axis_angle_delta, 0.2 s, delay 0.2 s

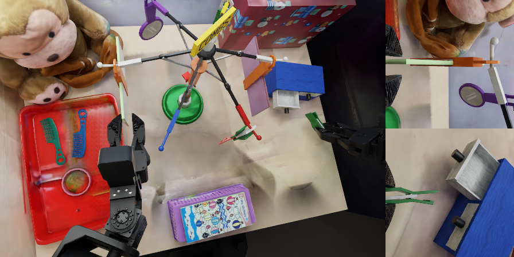R 377 -438 79, 51 22 -83, 40 -92 0, 19. L 454 193 211, 87 -3 -49, -4 -100 -1, 22. Camera 325 142 731, 16 -19 -97, -15 -97 17

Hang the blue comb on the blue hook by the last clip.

right position: 0.2 0.0 0.1; rotation: -0.04 -0.99 0.15 0.3; gripper: 0.0
left position: -0.1 0.0 -0.1; rotation: -0.72 0.69 -0.11 0.1; gripper: 2.2
